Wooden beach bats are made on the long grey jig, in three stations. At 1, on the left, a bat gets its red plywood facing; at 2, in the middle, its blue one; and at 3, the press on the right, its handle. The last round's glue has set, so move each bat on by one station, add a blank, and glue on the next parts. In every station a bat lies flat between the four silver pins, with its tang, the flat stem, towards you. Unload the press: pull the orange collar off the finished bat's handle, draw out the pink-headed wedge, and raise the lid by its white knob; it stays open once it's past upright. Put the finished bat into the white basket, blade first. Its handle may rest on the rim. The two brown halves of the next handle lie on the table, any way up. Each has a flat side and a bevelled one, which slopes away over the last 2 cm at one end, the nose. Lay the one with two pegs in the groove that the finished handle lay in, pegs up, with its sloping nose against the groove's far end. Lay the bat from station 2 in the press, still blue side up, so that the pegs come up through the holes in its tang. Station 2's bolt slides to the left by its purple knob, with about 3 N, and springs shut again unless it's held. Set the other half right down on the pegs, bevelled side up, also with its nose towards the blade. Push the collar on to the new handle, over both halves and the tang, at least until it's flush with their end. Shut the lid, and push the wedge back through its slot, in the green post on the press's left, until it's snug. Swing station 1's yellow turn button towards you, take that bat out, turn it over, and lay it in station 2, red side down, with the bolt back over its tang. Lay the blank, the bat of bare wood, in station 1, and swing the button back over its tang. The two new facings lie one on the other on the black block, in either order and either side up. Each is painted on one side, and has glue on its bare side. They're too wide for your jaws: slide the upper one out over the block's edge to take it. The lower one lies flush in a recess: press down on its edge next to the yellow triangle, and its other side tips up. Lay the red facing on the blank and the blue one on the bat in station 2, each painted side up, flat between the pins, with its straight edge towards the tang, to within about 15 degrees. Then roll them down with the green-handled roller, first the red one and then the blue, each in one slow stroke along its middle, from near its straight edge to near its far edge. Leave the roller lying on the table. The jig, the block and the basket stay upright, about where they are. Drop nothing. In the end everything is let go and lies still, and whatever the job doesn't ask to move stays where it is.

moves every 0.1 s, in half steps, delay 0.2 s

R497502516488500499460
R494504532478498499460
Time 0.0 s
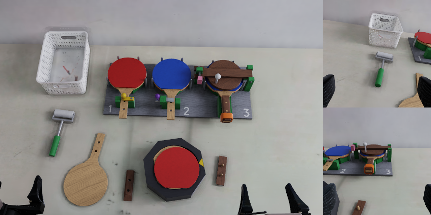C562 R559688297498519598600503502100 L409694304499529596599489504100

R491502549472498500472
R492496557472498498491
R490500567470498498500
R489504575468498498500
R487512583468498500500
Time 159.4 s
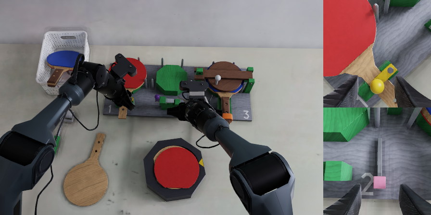C562 R522727367501587549600501496043 L469718376525594525568502426045

hold
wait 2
R500506506502500500495
R499510510504500500495
R497514514
R495508512
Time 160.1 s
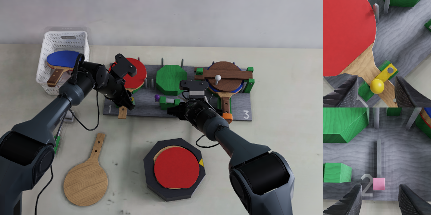C562 R522727368501587549600501496041 L469718376525594525568502426045

R493506513
R493508513
R493510515
R493510513504498502500
R495506508
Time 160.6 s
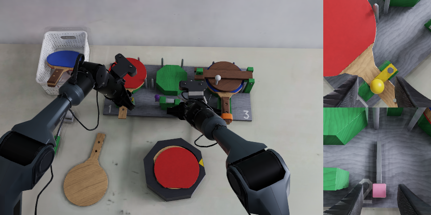C562 R523730369502587550600500496039 L469718376525594525568502426045

R494502506
R494498504
R494498502
R494498502
R496498502
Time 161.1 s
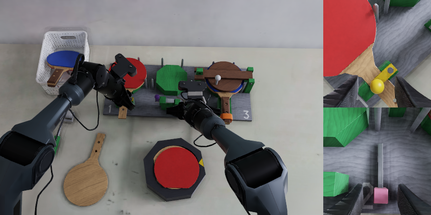C562 R522731371502586551600500496039 L469718376525594525568502426045

R496500502
hold
hold
hold
hold
R502502500500500500461
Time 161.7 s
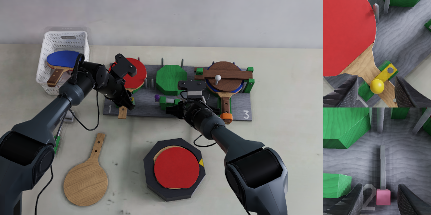C562 R522731371501586552600501497039 L469718376525594525568502426045

R502500500500500500461
R500500500500500500476
R500502498500500500487
R500500498500500500487
R502500498500500500487
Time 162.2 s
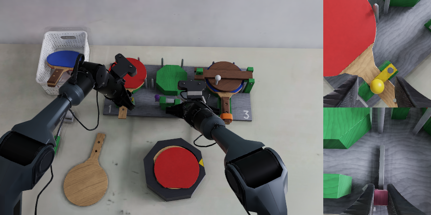C562 R521731371501586552600501497014 L469718376525594525568502426045

R508472499500496498490
R516444501502492498490
R528412502504482496490
R540390503508476495490
R545394507508472493490
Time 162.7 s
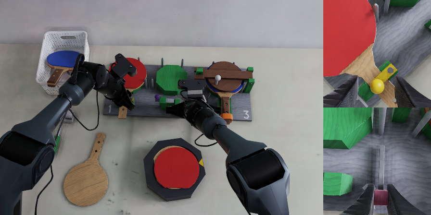C562 R522729371501586552600500499014 L469718376525594525568502426045

R543406511510472495490
R531440518506478498490
R520460525504486500490
R512474523502492502490
R505484520
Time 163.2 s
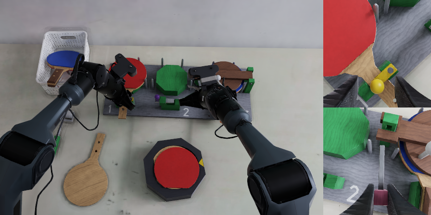C562 R529712374493583555598497517014 L469718376525594525568502426045

R505496518500496502490
R503502518
R503502520498498504490
R503498520
R503494514
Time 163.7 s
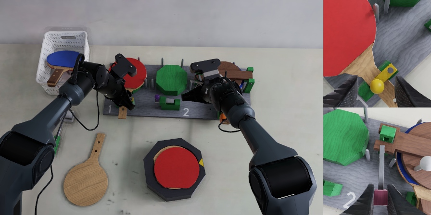C562 R530711377490583555598498521014 L469718376525594525568502426045

R505494508
R502492506
R502492506
R502492504
R502492504
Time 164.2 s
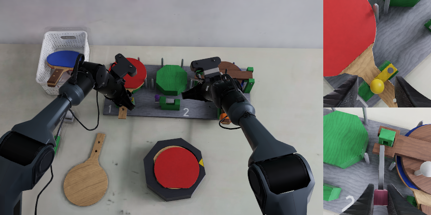C562 R530711379489583554598499521014 L469718376525594525568502426045

R502494504
R502494502
hold
hold
hold
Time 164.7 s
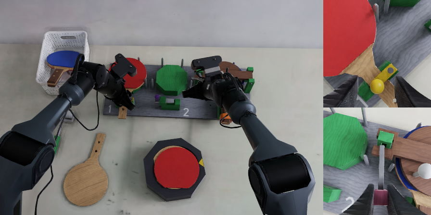C562 R530711379489583554598499521014 L469718376525594525568502426045

R500504502
R500508504
R498512506
R499518508
R499518508
R499516510504498500490
R499510508
R500506506
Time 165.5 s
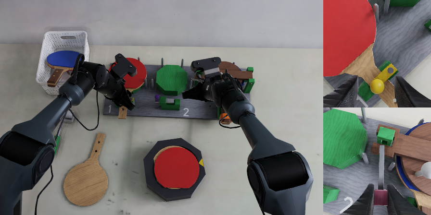C562 R531713380489584554598499521014 L469718376525594525568502426045

R500506502
R500506500
R500506500
R500508500
R500508500
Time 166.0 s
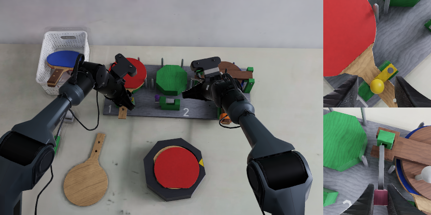C562 R530713380489583555598499522014 L469718376525594525568502426045

R500506498
R500504498
hold
hold
hold
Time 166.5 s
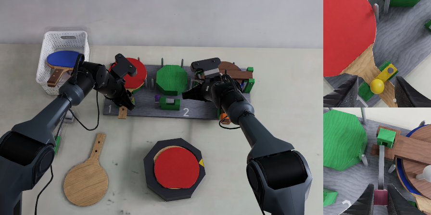C562 R530714380489583555598499522014 L469718376525594525568502426045

R502500504
R502502506
R505500508
R507498508
R509498507
R508498505
R502498506498504500490
R496500506496510500490
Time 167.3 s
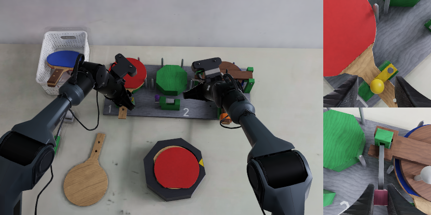C562 R531715381489583555598499522014 L469718376525594525568502426045

R490498507496516502490
R489498509498520502490
R488498507500522500490
R488498507500522500490
R489498509498522500490
